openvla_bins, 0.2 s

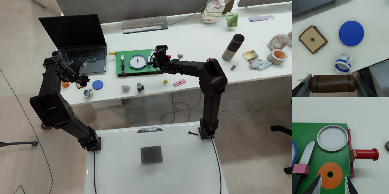R 91 -231 1018, -5 -39 92, 100 -6 3, 33. L -373 -84 907, 7 21 97, 97 23 -12, 64. Camera 886, -2 -46 -89

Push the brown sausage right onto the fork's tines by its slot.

128 128 128 128 128 128 93 145 113 129 140 126 119 67
